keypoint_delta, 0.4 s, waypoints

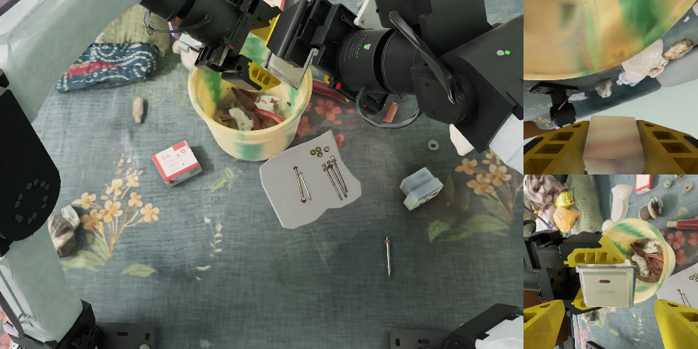R 40 435 311, -52 68 51, 75 66 -11, 76. L 7 486 342, 76 62 -18, 44 -29 85, 38. Camera 690, -3 93 37, 100 3 0

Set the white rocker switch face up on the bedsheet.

R477527522496496499503502499 L500500500493506487506496514
